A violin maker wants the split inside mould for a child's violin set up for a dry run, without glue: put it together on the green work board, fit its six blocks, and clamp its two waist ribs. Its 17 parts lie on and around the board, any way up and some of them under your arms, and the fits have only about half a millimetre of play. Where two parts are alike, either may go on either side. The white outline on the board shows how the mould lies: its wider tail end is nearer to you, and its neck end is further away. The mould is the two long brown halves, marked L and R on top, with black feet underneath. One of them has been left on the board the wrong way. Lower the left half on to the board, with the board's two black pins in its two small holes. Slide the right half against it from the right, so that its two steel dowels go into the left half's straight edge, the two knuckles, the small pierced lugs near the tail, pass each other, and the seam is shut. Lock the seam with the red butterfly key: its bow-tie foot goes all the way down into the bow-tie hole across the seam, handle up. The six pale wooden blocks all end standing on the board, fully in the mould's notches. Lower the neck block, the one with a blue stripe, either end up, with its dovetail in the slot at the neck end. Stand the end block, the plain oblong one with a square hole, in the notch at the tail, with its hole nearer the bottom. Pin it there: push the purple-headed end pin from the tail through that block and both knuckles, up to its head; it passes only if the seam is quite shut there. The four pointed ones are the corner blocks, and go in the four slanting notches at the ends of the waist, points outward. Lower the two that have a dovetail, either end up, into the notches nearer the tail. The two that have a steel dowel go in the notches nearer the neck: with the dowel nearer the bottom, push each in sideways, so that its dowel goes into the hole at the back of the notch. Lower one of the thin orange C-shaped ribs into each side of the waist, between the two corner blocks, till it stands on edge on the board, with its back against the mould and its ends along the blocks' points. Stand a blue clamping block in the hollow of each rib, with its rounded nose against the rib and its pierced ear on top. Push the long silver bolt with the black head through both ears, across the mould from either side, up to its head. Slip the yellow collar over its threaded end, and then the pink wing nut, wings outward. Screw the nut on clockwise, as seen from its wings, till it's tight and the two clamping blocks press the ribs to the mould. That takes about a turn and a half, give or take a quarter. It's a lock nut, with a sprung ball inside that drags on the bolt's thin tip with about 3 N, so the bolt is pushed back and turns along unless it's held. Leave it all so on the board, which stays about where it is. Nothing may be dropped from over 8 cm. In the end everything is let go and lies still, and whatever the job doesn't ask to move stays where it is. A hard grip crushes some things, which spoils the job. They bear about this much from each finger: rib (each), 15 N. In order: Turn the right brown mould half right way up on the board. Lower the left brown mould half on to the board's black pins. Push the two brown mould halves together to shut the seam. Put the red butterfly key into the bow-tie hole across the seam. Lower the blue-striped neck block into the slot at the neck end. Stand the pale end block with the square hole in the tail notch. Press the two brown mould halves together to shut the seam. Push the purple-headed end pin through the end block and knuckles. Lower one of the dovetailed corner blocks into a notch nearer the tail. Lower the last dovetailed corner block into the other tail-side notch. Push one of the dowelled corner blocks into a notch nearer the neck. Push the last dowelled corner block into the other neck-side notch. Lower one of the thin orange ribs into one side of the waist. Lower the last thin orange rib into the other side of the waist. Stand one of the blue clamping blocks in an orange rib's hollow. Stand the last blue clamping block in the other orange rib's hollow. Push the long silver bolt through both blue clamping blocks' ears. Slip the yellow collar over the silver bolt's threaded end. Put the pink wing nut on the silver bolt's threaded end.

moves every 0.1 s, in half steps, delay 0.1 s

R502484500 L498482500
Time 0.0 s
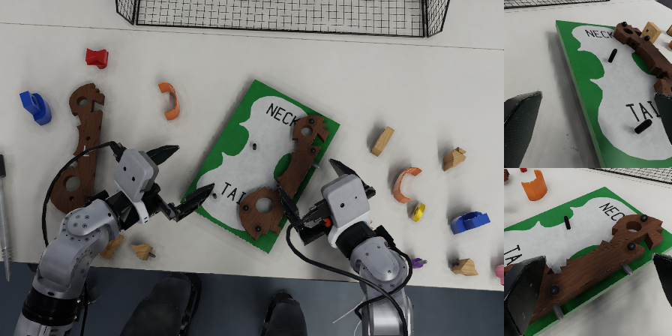C577 R516690294452537580587507549082e538678214 L477692297576531557565475428082e426681230

R501470498 L496466499
R517454492498502499500 L476448502499498504500
R534448486497506497500 L453440503500494508500
R552454476495510497500 L433448503499492513500
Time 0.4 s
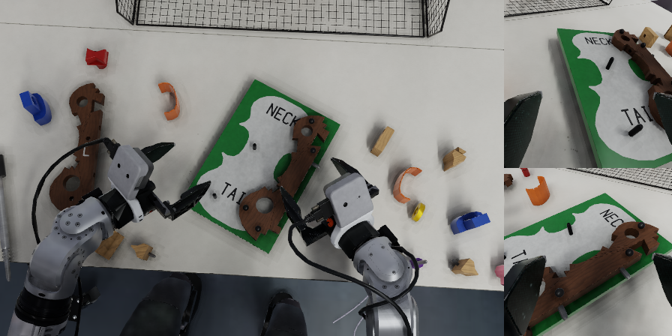C577 R517685293453538580587507548082e540677214 L474686297575533558566476428082e425680231

R561462471493514497500 L425456503497490513500
R565470469493514496500 L423462506497490515500
R567474468493514496500 L421464504497490515500
R570476465493514496500 L419464504497490515500
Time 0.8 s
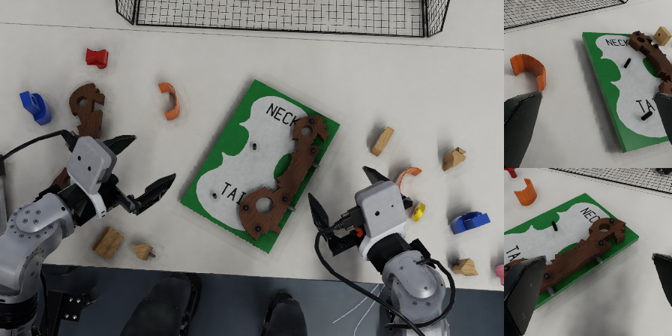C577 R528678287460542581591506541082e545674212 L461679298568541561572482432082e418675234

R572474467493516496500 L415464505497488513500
R550482476495512497500 L442476505497492507500
R550482476495510497500 L440478506498490509500
R557480472493512497500 L433474505498490511500
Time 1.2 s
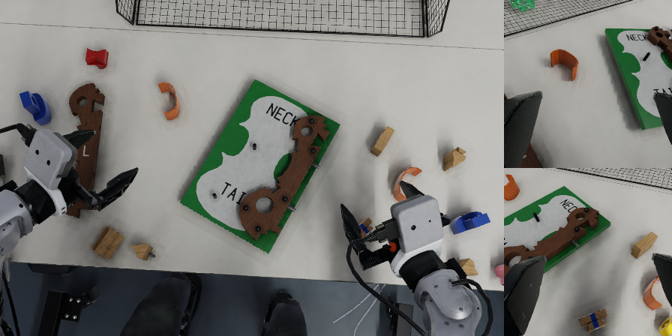C577 R537675283466545583593505535082e548671209 L451674298563545563575486435082e412670234

R572476467491514496500 L415466507497488515500
R552484478494512499500 L440474506498490509500
R554484477493512497500 L440474506498490509500
R559480472493514497500 L432472506498490511500
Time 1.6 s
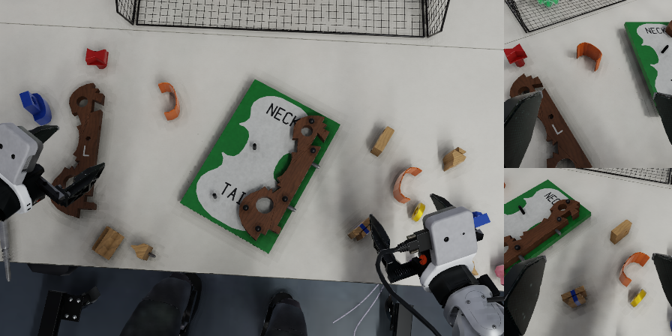C577 R546672279472549582595505530082e552666206 L440670299556551565579491439082e407663233

R574476466493518496500 L416464509499488515500
R576474466493518497500 L416462511501486514500
R572474467493516497500 L425464511503486512500
R567474470495516495500 L434468509502488510500
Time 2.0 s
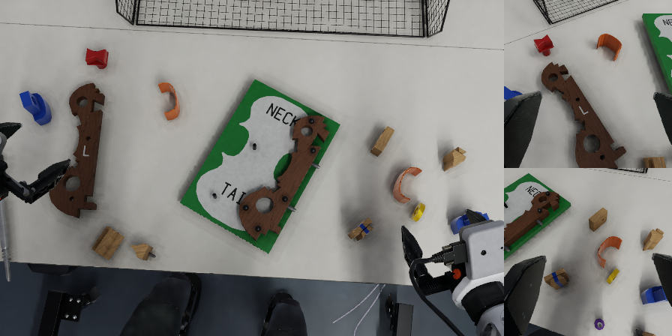C577 R558669273480554581598504522082e554662202 L428666299549557566582496443082e404657232

R554478477497512497500 L446472508504490507500
R547480483499512496500 L465480508503494505500
R542484486499510496500 L479486507505496503500
R538484487499510496500 L487488505503496503500
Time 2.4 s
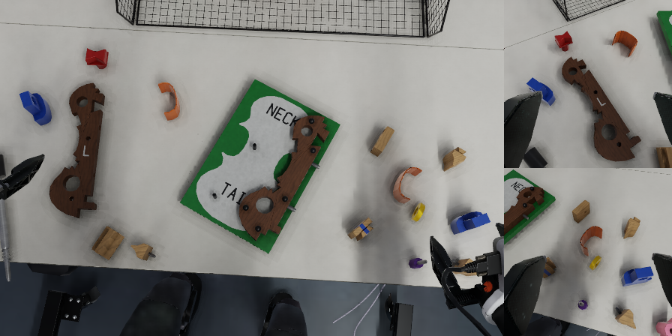C577 R564666269484556581598503517082e556658200 L423664300546558567583498445082e402653232

R534486488499508496500 L489490505
R530486489499508496500 L488492503
R528488489499508496500 L489492505
R529488491499508496500 L491492504
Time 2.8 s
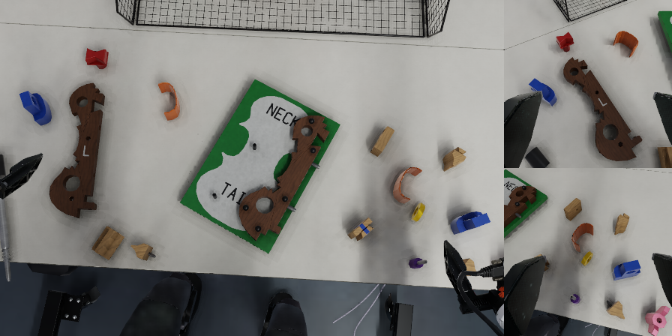C577 R567665268486557581599503515082e557656199 L422664300545558567584498445082e402653232

R529488491499506496500 L492496502
R525490492499506496500 L496496501
R519492494499506496500
R516492496
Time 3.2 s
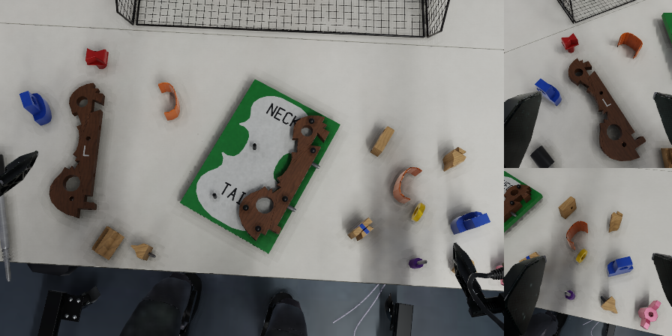C577 R569665267487558581599503514082e557655199 L421663300544558568584499446082e402652232

R514494497
R514494497
R514494497
R509496496
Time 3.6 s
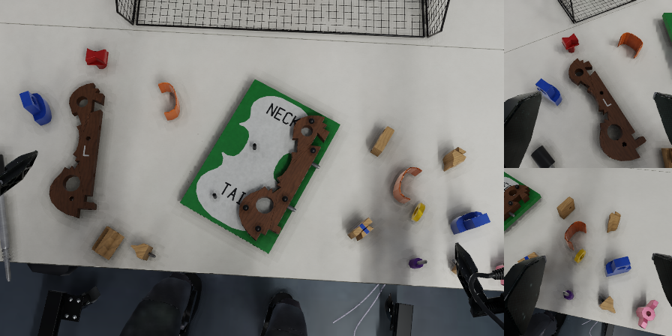C577 R570664267488558581599502513082e557654199 L421663300544558569584499446082e402652232

R505498497
hold
hold
hold
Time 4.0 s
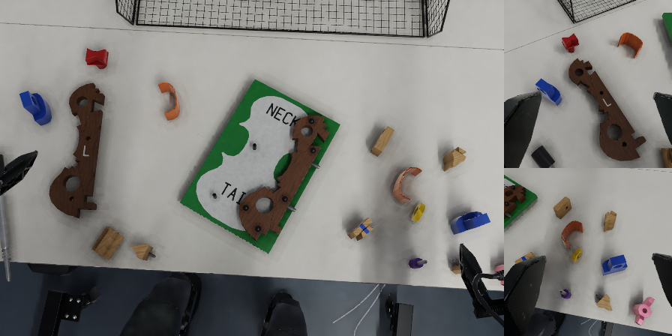C577 R571664267490558581599501511082e557654199 L421663300544558568584499446082e402653232

R496502511504498499478 L529510501500500500488
R490506521510498500478 L558518503498500500488
R490508521510498500487 L562520500498500499493
R487510522511498502500 L567528495492502500500
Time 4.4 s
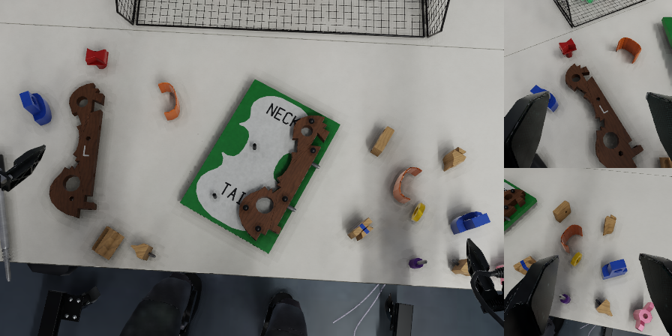C577 R570664268490556583599501511061e557656199 L426663301543557570585500447070e404655235

R487506526510498500500 L573530495492500502500
R484508526513498501500 L579530496492502502500
R490506517508498500500 L581536494490502502500e528524543
R492504510 L581538494489502505500e522510534
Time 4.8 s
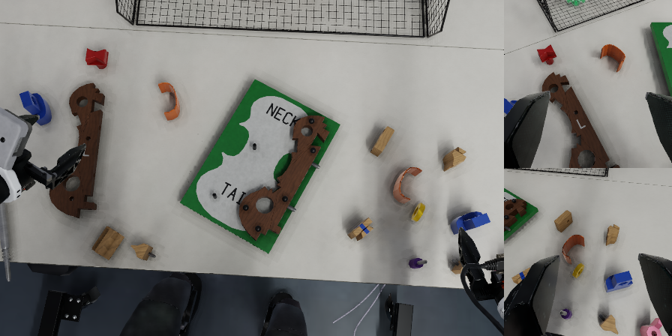C577 R569666272490550586599501511060e555659201 L438667303540558570586501450070e409661243

R495498505 L590534491490506500500
R495498505 L595530492491506498500
R495498503 L595532492490506500500
R495500503 L588530492490506500500e505486521
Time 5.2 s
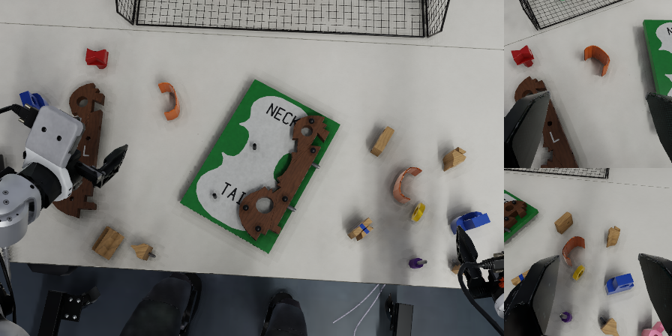C577 R569666272490550586599501511060e555660201 L452671303539561569586501449070e413663249

R497500503 L589530494492504500500e503480522
L592528497493502497500
L596524496493504496500
L591528493491504498500
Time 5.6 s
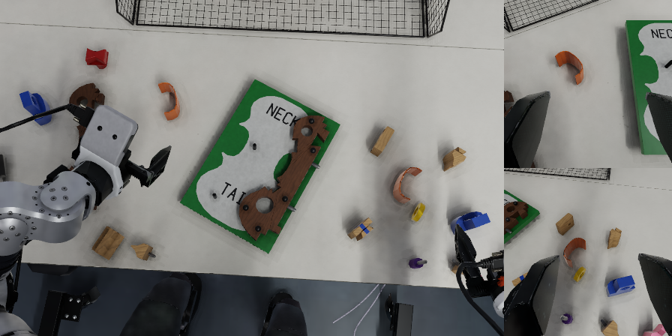C577 R568666273489549586599501512060e555660201 L464674304539563567586501449070e416661253

L587530494492502502500
L585528495492502502500
L583526497494502501500
L584526499
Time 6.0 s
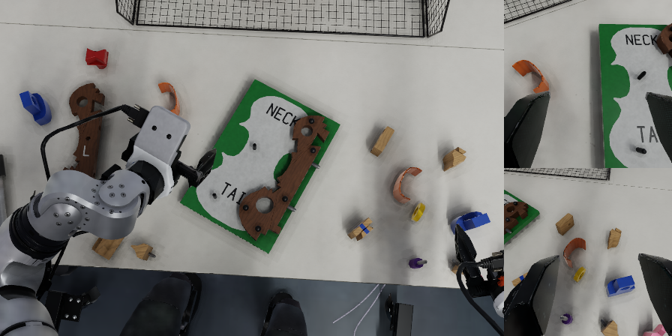C577 R568666273489549586599501512060e555660201 L480679304540566564586498449070e427665260

L581522502497500503500
L581520504
L583520503497500505500
L579520504
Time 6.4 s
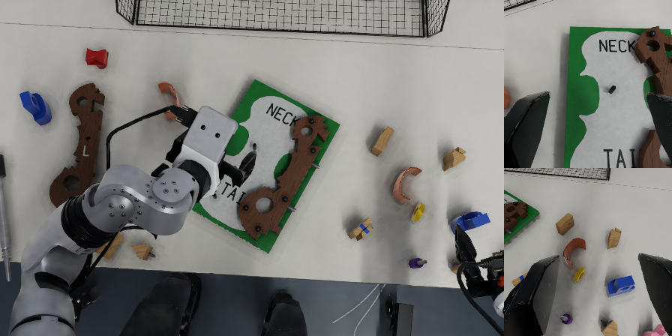C577 R568666273489549586599501512060e555660201 L494683304538568562586497450070e438666264

L579516504
L575514503500500502500
L570510500
L553506500
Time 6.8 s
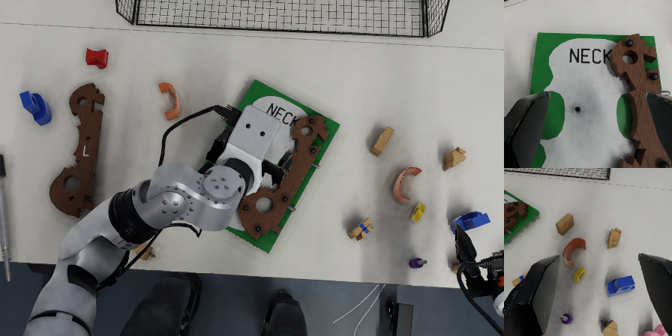C577 R568666273489549586599501512060e555660201 L505687305536570562587498451070e449666265

L547502499502502501500
L545498498
L541496499
L536494496501506498500
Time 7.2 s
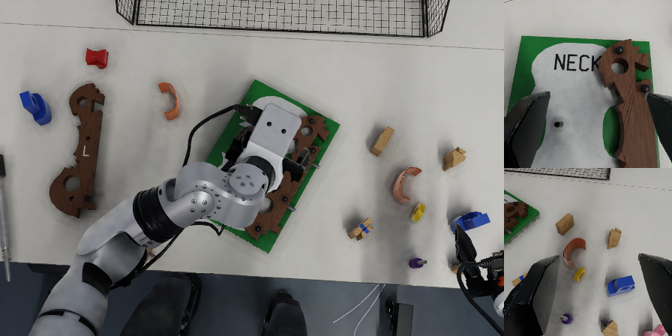C577 R568666273489549586599501512060e555660201 L509689307533571562588500453070e453665265

L534492496501506498500
L534492494501506498500
L534492494
L534490494504506499500
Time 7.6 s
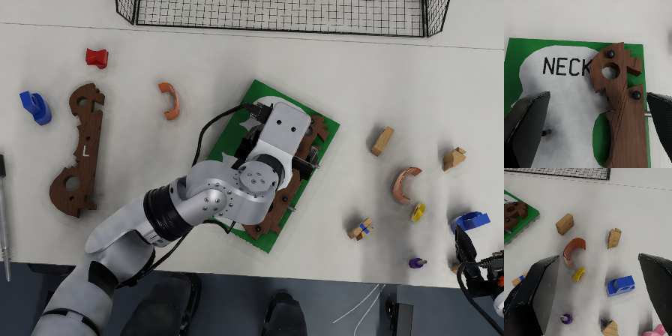C577 R568666273489549586599501512060e555660201 L512690307533572561588499453070e456664266

L530488495504506499500
L523486495504506499500
L519486492504506499500
L519486492505506497500
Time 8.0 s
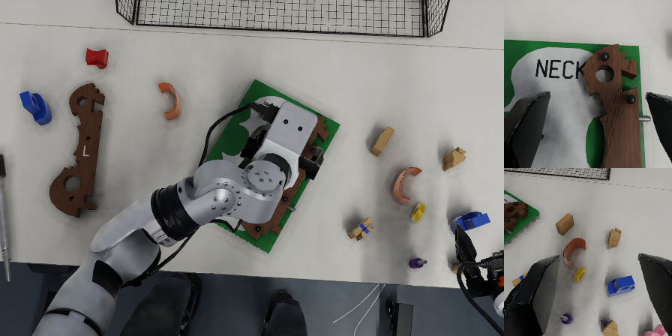C577 R568666273489549586599501512060e555660201 L514690307533572561588499453070e458664266

L519484492505506497500
L521484491505506497500
L515488494
L510492498
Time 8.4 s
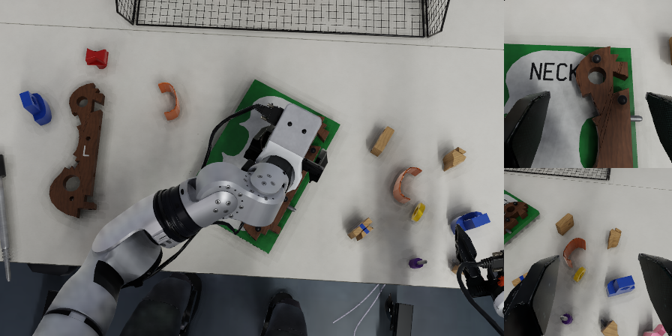C577 R568666273489549586599501512060e555660201 L516689306535571562587499451070e458663266

L506496499
hold
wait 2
L505512505
L512526509
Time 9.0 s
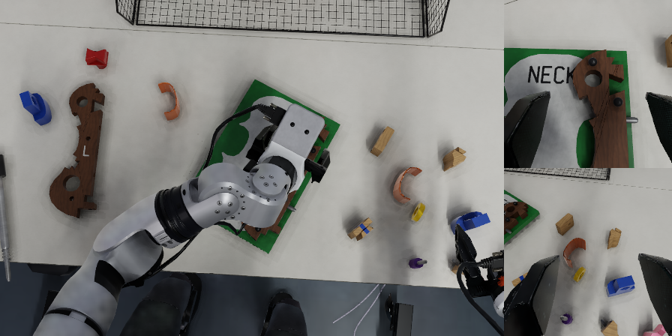C577 R568666273489549586599501512060e555660201 L516689306536570562587499451070e459663266

L514536515500502500500
L510536516
L506528515
L503522514
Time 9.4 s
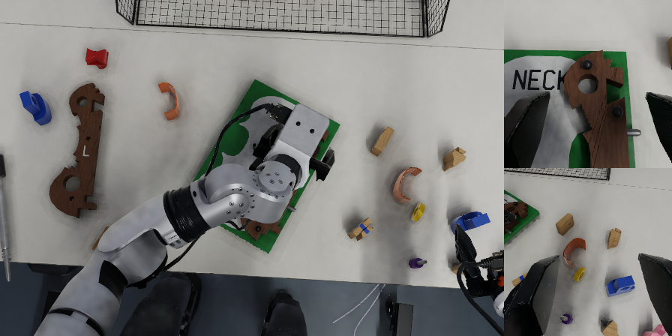C577 R568666273489549586599501512060e555660201 L519694309536570562587499450070e460663265

L502518510
L502518510
L502516508
L502516508
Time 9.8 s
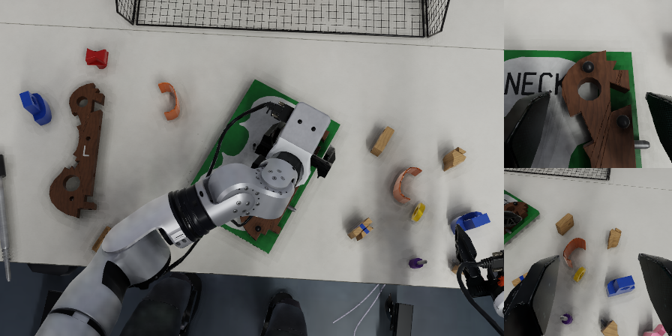C577 R568666273489549586599501512060e555660201 L520697310536570562587499450070e462663265

L502516508
L502512508
L499508504500500502469
L497504503500500502469
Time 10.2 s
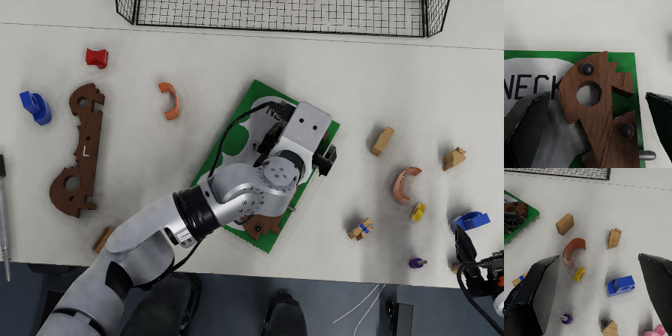C577 R568666273489549586599501512060e555660201 L520699311536570562587499450058e463662265

L498502500498500500481
L498502500498500500489
L498502500498500500489
L498502500500498500489
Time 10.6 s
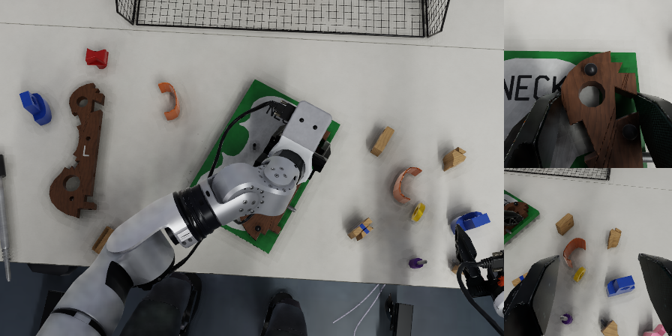C577 R568666273489549586599501512060e555660201 L520699311536570562587499450051e463662265

hold
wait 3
R481498505510492489488 L500484500
R463498507520484479488 L498468500
R449498510526478469493 L499450496496504493490
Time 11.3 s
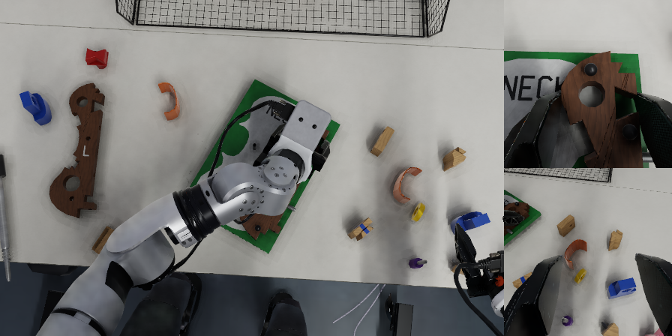C577 R565666273487545588599497516050e553662200 L520697311535570562587500451051e462662265

R447494510527476465500 L501440496492506485490
R447492512529476465500 L495444495488506474490
R445494511529476465500 L496450493482510465490
R445494511529476467500 L494456491480510457490
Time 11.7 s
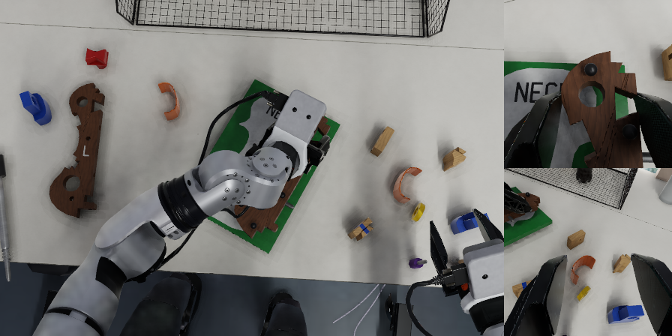C577 R558665275483535592594478525049e549667196 L519690311543569558585490449051e459661267

R443494511529476467500 L495458489479512456490
R443496511529476467500 L497456488479512454490
R441498510529476467500 L496454491479510456490
R440498508529476467500 L494456491479510456490
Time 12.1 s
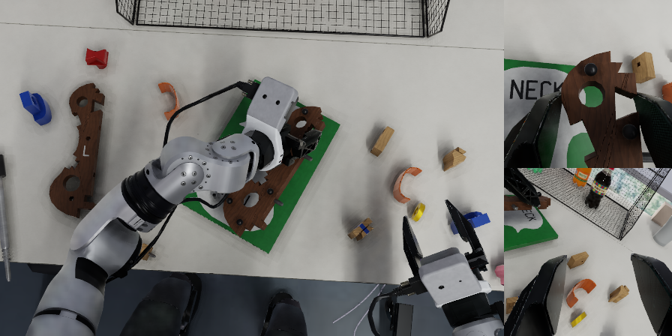C577 R549664277476522595584455531049e544671194 L516684310561563547577464448051e451663267

R442498507527476467500 L492456492479510456490
R442500507527476467500 L490454494479512454490
R440502508528476469500 L492452492479512454490
R438500508528476469500 L490454492479510454490
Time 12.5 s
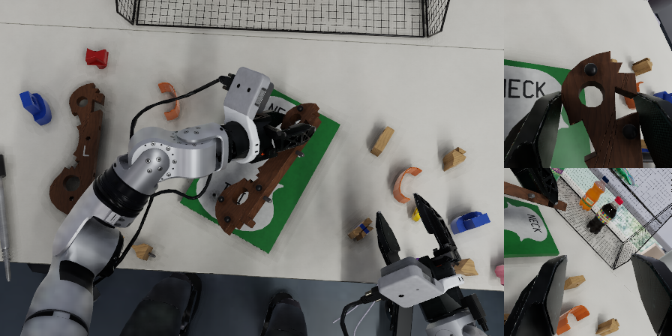C577 R540663279467511594568435532049e541673195 L514678309578551536563440450051e445664267

R438498508528476469500 L488456493479510456490
R438498508528476469500 L486454495479510456490e494510491
R438500508528476471500 L486454495479510456490e498510492
R438500506528476471500 L483456498479508456490
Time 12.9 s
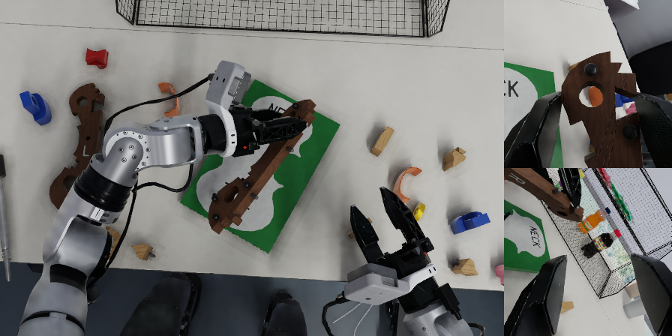C577 R531662281456504590550418527049e540675197 L512672308590534526542421456051e442665266

R438500506528474471500 L479460499480508457490
R437500504528474471500 L481458496479508456490
R437500504528474471500 L482454494477510454490
R437500504526476471500 L482454494479510454490
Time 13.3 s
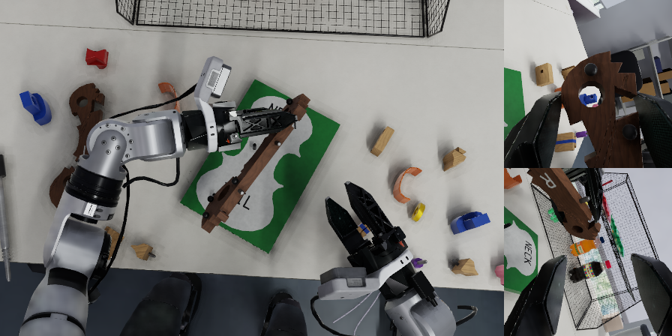C577 R522661283445498583530406518049e540676202 L509666308597514519520408466051e442666265

R437500504526476471500 L480454494479510454490e510504500
R437500504526476471500 L481452496479510454490e514504499
R437500504528474471500 L479456497479508456490
R457502502518482481500 L484472500487506472490
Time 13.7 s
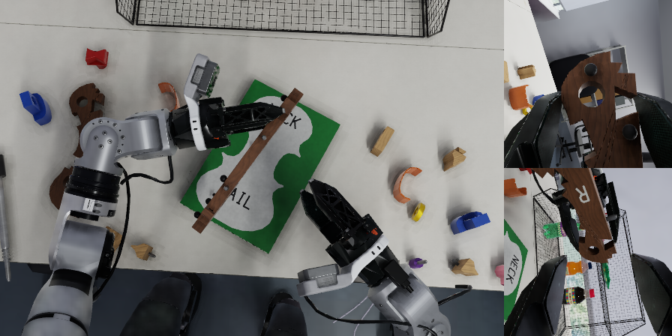C577 R512660284433496575510401504049e540677208 L506660307599490514493403478051e443667265

R461502501515484484500 L493478497496504484490
R461500501515484484500 L497490497
R457496502517484484500 L500490498
R471500501510488491500 L500490498
